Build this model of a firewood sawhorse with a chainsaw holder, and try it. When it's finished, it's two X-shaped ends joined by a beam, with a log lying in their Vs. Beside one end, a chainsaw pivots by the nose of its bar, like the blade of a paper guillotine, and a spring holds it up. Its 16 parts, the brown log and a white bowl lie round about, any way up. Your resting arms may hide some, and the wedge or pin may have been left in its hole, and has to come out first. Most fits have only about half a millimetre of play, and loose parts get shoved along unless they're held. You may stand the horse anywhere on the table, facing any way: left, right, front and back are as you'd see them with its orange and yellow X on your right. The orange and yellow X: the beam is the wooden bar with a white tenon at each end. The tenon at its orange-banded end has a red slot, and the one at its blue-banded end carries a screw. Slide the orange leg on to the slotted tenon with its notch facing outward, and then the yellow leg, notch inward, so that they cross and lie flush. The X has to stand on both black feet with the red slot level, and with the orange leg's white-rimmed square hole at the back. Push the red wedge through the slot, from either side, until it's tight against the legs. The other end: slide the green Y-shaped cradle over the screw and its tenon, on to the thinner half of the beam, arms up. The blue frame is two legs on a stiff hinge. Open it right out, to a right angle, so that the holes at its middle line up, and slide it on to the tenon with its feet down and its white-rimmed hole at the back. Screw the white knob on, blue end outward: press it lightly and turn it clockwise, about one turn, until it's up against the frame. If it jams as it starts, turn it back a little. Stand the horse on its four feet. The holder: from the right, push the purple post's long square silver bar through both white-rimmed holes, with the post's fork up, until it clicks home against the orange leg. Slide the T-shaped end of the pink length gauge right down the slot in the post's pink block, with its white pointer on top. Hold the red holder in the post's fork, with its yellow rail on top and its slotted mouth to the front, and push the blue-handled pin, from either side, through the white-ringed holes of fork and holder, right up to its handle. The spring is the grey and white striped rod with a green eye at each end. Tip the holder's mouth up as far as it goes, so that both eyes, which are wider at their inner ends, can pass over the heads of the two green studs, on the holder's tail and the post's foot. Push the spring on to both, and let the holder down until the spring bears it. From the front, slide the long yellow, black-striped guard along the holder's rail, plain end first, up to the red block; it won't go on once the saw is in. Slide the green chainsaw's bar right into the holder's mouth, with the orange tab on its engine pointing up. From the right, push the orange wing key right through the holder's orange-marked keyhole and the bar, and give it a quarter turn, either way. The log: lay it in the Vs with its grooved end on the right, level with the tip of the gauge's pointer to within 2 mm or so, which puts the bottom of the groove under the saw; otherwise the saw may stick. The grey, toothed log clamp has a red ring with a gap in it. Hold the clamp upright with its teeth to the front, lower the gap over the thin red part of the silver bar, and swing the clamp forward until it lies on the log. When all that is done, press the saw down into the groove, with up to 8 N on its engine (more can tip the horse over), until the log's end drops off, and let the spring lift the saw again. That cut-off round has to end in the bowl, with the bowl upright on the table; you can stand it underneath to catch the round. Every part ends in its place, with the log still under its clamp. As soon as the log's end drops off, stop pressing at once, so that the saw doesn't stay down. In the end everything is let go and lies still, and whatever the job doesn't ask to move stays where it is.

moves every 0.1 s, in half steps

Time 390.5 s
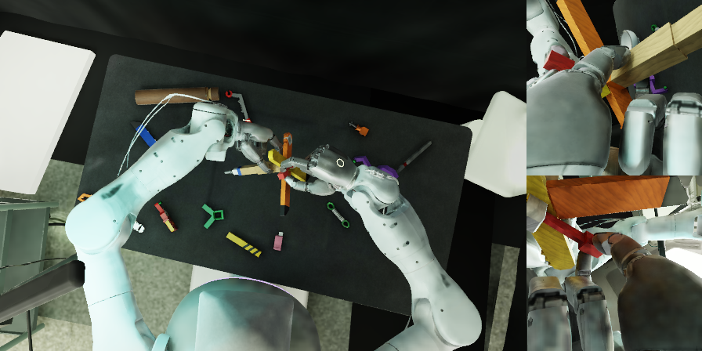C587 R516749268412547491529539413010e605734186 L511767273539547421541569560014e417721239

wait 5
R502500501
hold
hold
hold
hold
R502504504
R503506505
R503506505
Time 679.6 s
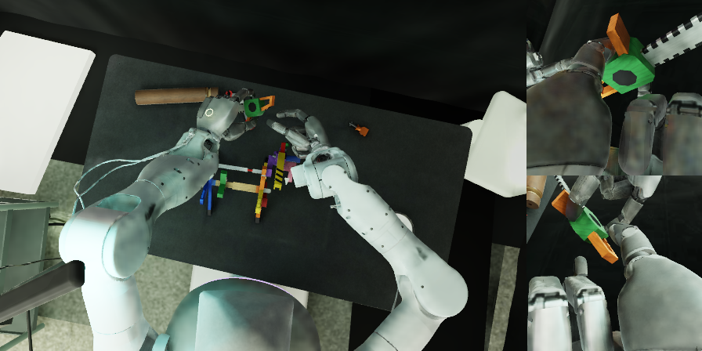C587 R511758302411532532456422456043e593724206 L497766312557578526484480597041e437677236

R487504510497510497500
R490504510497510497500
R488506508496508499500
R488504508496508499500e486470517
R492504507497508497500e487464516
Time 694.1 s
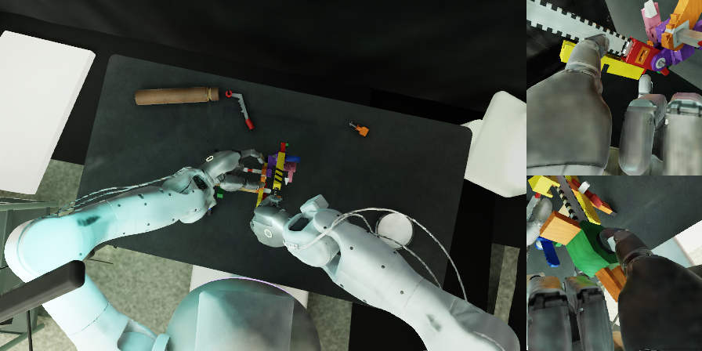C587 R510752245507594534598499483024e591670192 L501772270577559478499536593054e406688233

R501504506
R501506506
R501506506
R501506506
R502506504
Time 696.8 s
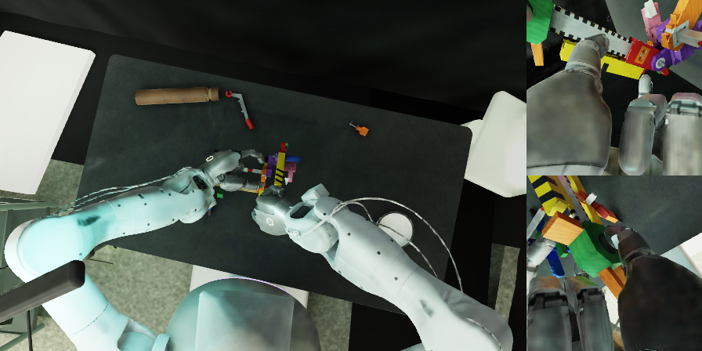C587 R511757250506594534599500483033e588670195 L501772270577559478499536593055e406688233

hold
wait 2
R500456500500500500505
R500412500500500500505
R500400503
R500400503
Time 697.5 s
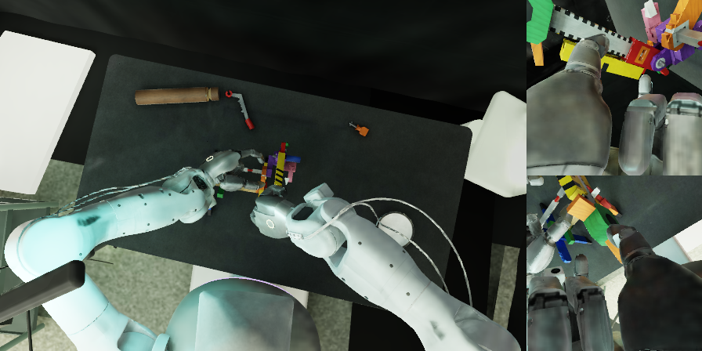C587 R511742250506594534599499483037e589666190 L501772270577559478499536593055e406688233

R500444500
R500488500
hold
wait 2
R499502504497502503500e500504503
R495504519493510512500e503512512
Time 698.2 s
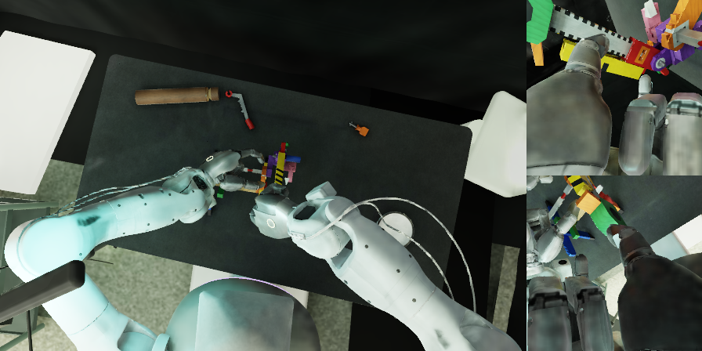C587 R510735251505594533598502481037e589666189 L501772270577559478499536593055e406688233

R492506539487520523500e506526525
R494512559481528531500e508540537
R499520578476536537500e508554545
R509530594472546544500e508566547
R523546608470554547500e509576546
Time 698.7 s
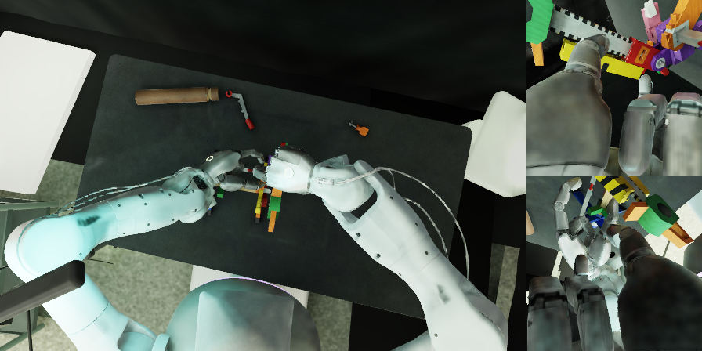C587 R510739269482597516584524451037e591677198 L501772270577559478499536593055e406688233

R546564619468560546500e508588545
R570586620467564545500e507596539
R592608615465570544500e506602531
R615628600467572538500e504604521
R635644580469572532500e504604511
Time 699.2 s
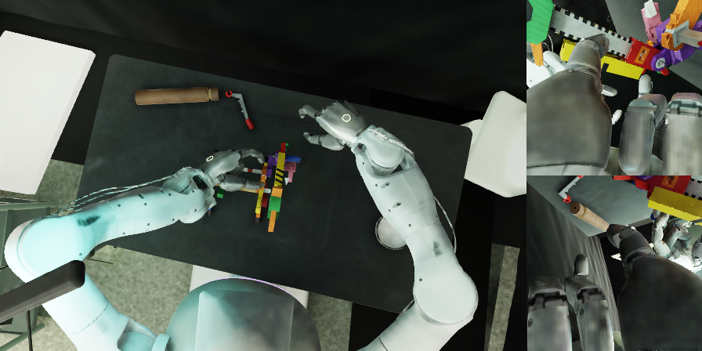C587 R532765301449586510524525406037e593703207 L501772270577559478499536593055e406688233

R645654555470572527500e502600501
R648654529472566522500e499592494
R643644507476560514500e499582489
R630626489480554509500e500570484
R610602478485542506500e501556483
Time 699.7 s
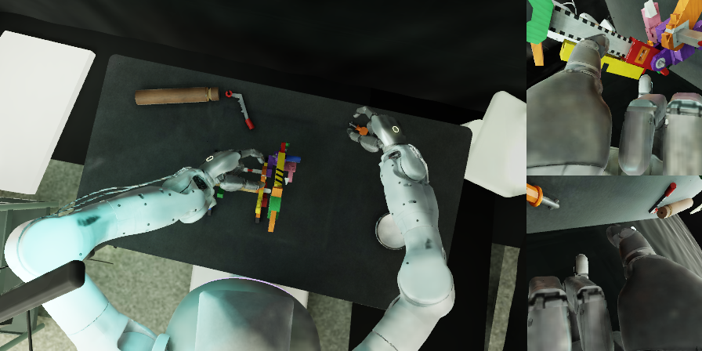C587 R571804308444579524461500408037e593727205 L501772270577559478499536593055e406688233

R582574478489530504500e498540486
R545542485493518502500e499522492
R515516494498506499500e500506497
hold
hold
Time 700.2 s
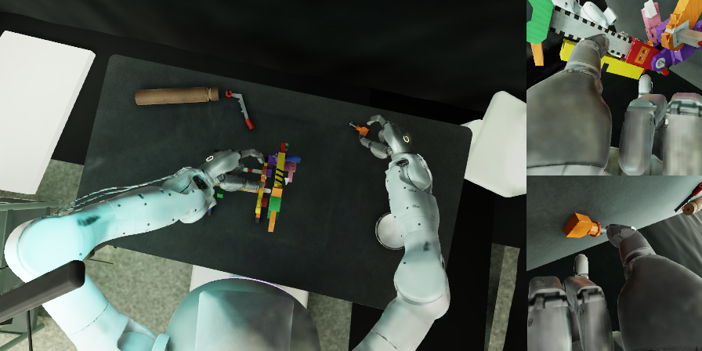C587 R583815304447580528448495415037e592733204 L501772270577559478499536593055e406688233

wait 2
R502504501
R502510501499502502500
R500512500
R502510501
R500508500
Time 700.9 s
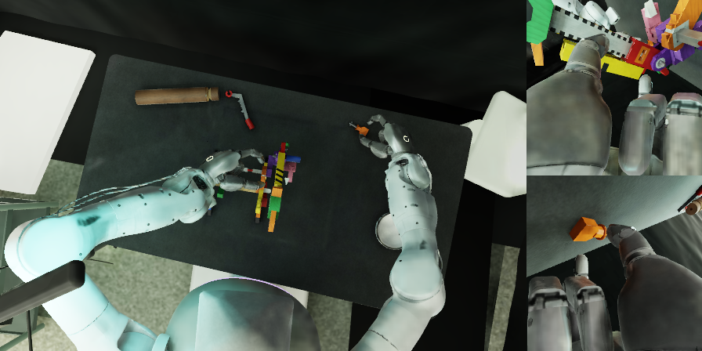C587 R583817305447580528447494415037e591735204 L501772270577559478499536593055e406688233

R497508500
R500508500
R500508500
R500508500
R498506499
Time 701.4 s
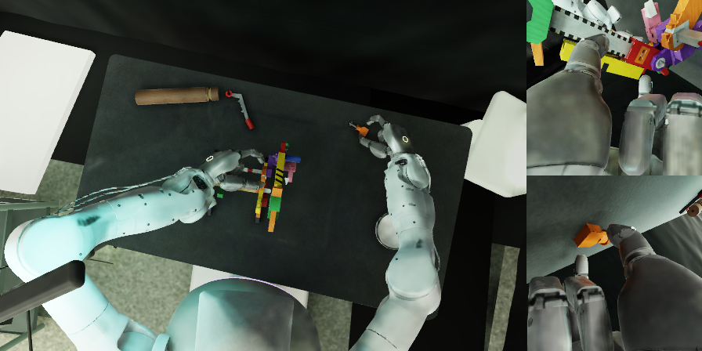C587 R583819305447580528447494415037e589737205 L501772270577559478499536593055e406688233

R498506499500502500494
R499508502500502500494
R500510500
R498508499
R498508499
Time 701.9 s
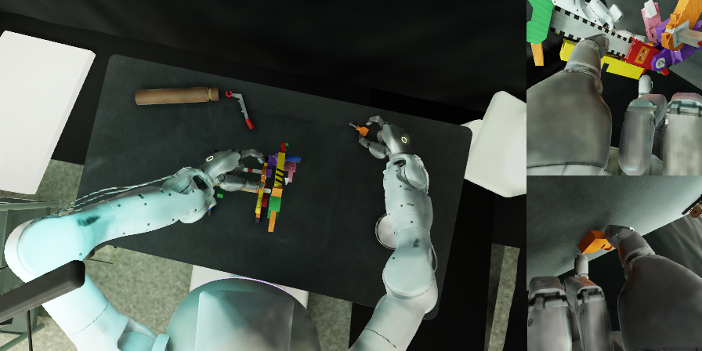C587 R583821305447580529446495416034e588738205 L501772270577559478499536593055e406688233

R498506499
R498504499500500500468
R500502500500500500468
R500500500500500500483
R500500500500500500483
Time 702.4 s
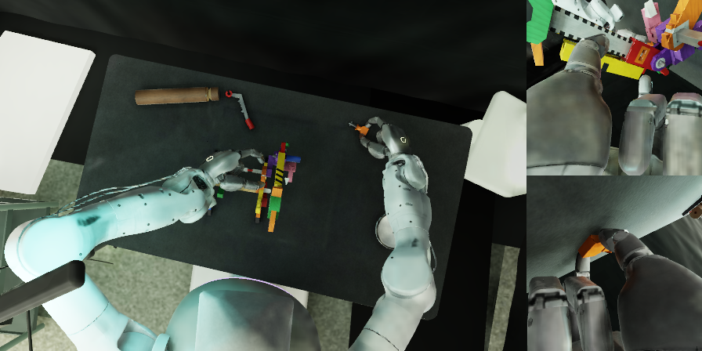C587 R583821305447580529446495416021e588739205 L501772270577559478499536593055e406688233

R500502500500500500483
hold
hold
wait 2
R491456492503496500490
R484410485508494499490
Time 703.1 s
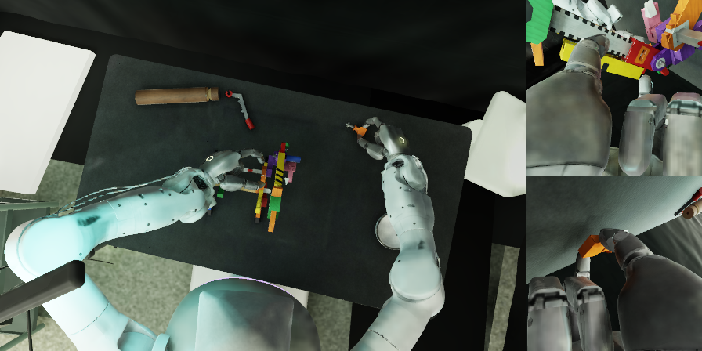C587 R580815304446579529449496414021e592733203 L501772270577559478499536593055e406688233

R479400475522494498490
R463410463528490497490
R460412460528490497490
R460412460531490497490
R456416459531488497490
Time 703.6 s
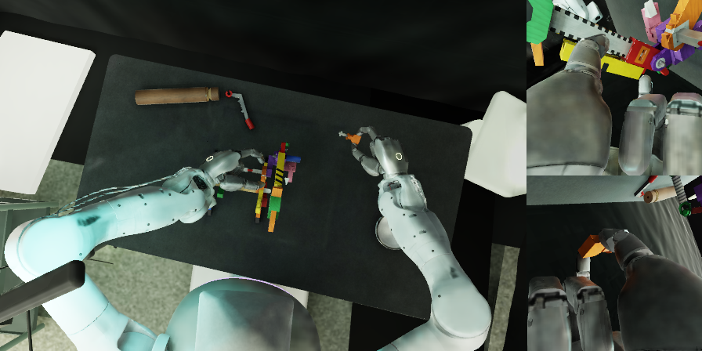C587 R569790294444571543458521412021e607718191 L501772270577559478499536593055e406688233

R453418460532490495490
R464444468523494493490
R473470479514496496490
R478482485511498496490
R482488488509498495490
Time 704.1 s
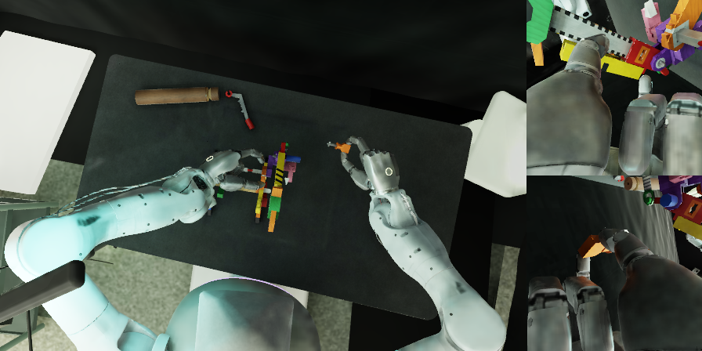C587 R560779287445565552464538415021e610714185 L501772270577559478499536593055e406688233

R480490487509498495490e506510487
R480492487509500495490e507514485
R482496488509500495490
R479494488509500495490
R477498487508500493490
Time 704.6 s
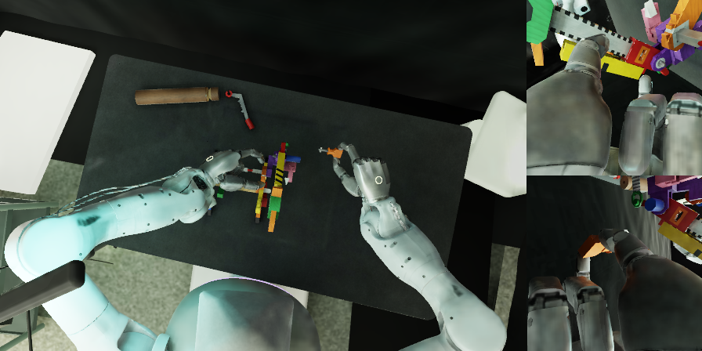C587 R554777283448563558467547418021e611715183 L501772270577559478499536593055e406688233

R477498487508500493490
R477500487509500495490e503522490
R476500488509500495490e504530485
R480504487506502492490
R479504488508500493490
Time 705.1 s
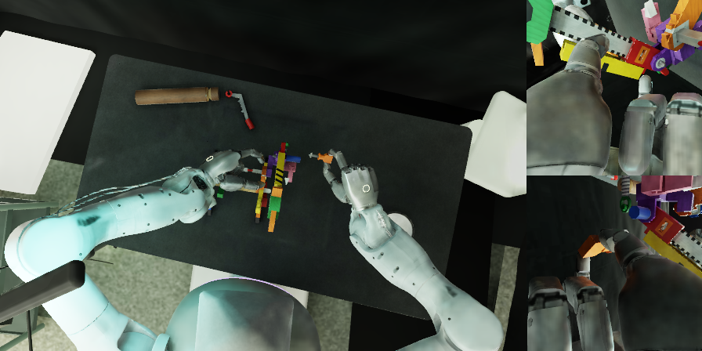C587 R547778280453562563470556422021e611719182 L501772270577559478499536593055e406688233

R478504490508500493490
R478504490508500493490e500528490
R488500493505500497490e503532480
R493506492503502497490
R485502493505502494490
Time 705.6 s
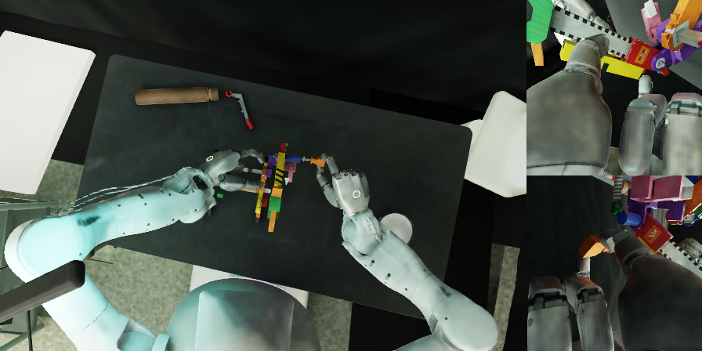C587 R543779278456561566473562426021e611724181 L501772270577559478499536593055e406688233

R483502492505500497490
R486502492505500497490e500528484
R488502493504500495490e501534480
R492504494503502497490
R491502495504502498490
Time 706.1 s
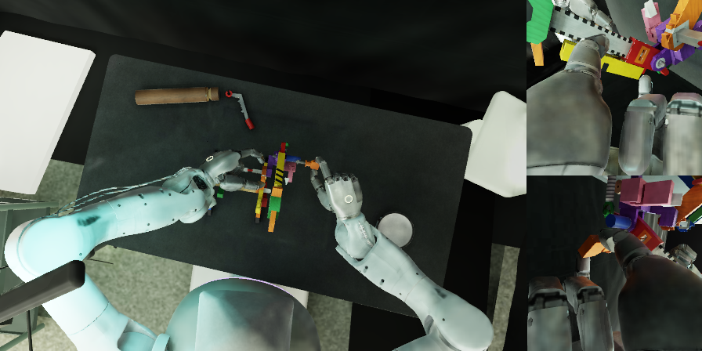C587 R540779276458560569475565428021e610728180 L501772270577559478499536593055e406688233

R491502495503500497490
R491500495503500497490e500524484
R493500497504500498490e499530479
R494504495
R494502498503500497490
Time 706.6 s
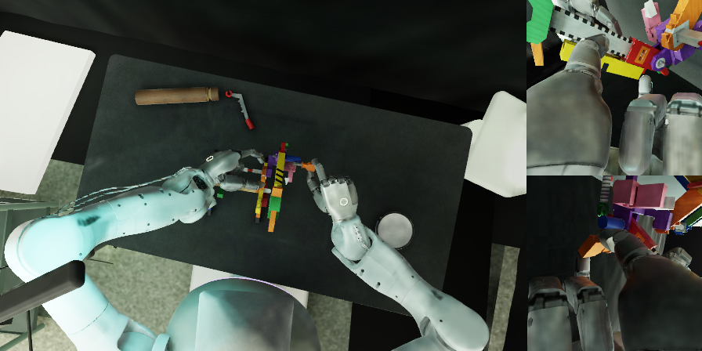C587 R537780275460559570476567430021e610733177 L501772270577559478499536593055e406688233

R494500498
R497500497e498522483
R495500496503500497490e498528478
R495502496
R494500498503500500490
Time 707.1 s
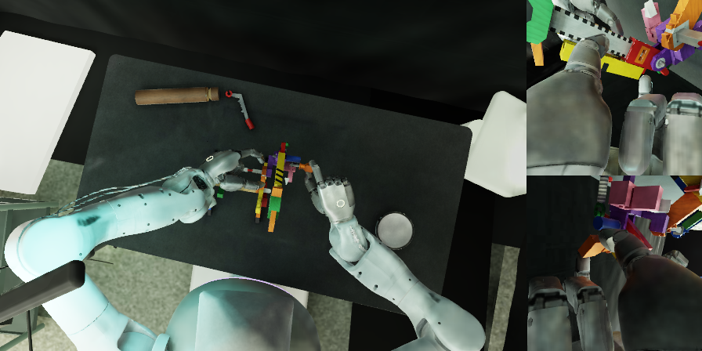C587 R535780274461558571478569431021e609737175 L501772270577559478499536593055e406688233

R493500497504500498490
R495500496e495524483
R495500496501500498490e495528478
R494504495503500497490
R496500499
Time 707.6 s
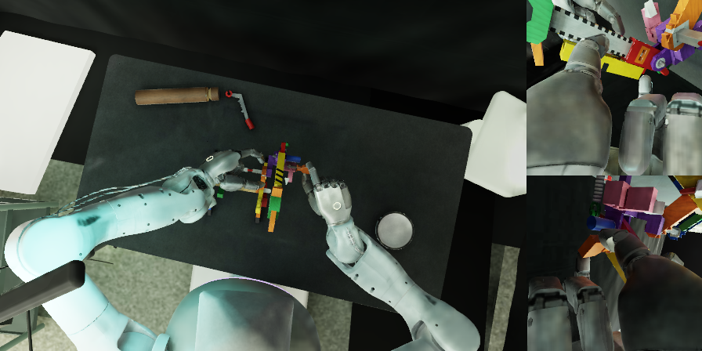C587 R534780273462557573480571433021e608741172 L501772270577559478499536593055e406688233

hold
Re498510490
Re498510490
hold
hold
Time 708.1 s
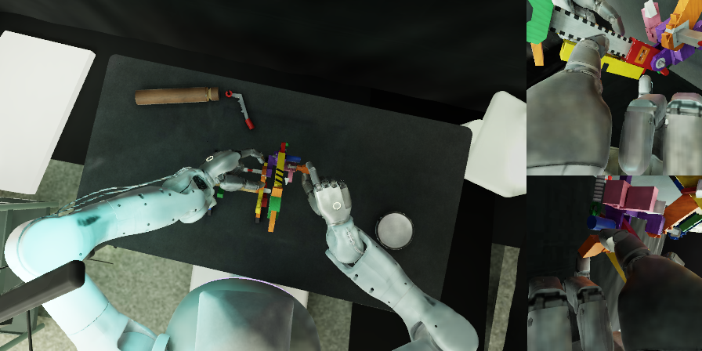C587 R534780273462557573479571433021e608742171 L501772270577559478499536593055e406688233

hold
R496500499
R494500498
R494500498
R493500499502502501490e490524487
R493500499e490528484
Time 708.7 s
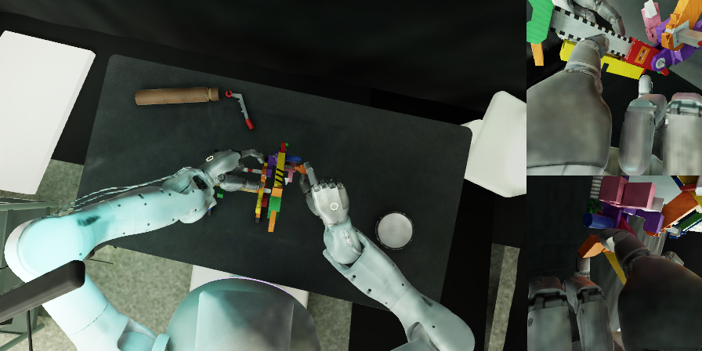C587 R532780273463557573479572434021e607745170 L501772270577559478499536593055e406688233

R495504496
hold
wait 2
R499498502
R496498502
R494500501
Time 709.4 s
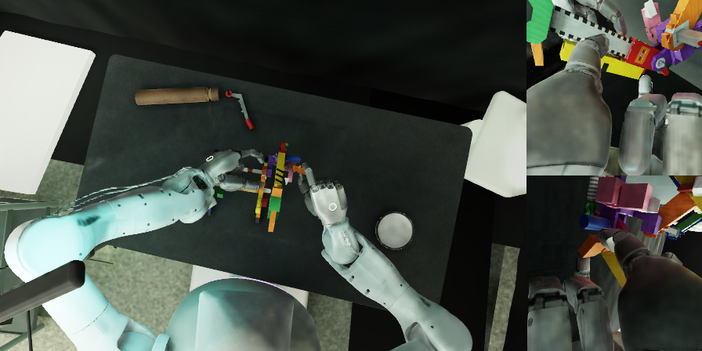C587 R531780273462557573479572434021e606746170 L501772270577559478499536593055e406688233

R493500502e490518490
R493500502e490522487
R493502499
R492500501
R493500502
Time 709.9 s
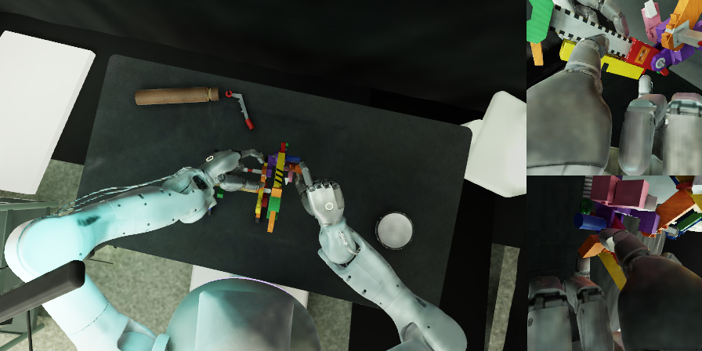C587 R529780273462557573479572434021e604750168 L501772270577559478499536593055e406688233

R493500502e490518490
R493500502e489522488
R493500499
R493500499
R493500502
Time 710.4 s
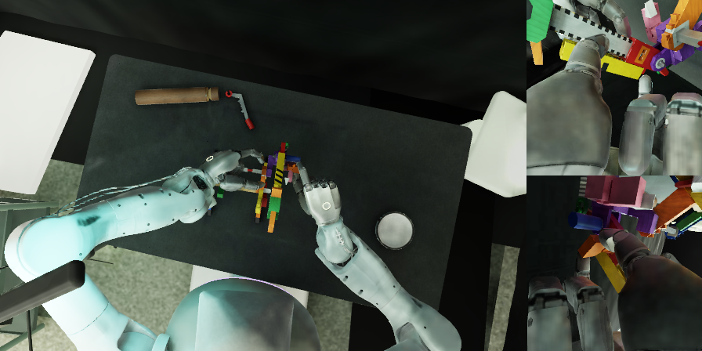C587 R527780273462557573479572434021e602753167 L501772270577559478499536593055e406688233

R496500502
Re495510493
Re495508493
hold
hold
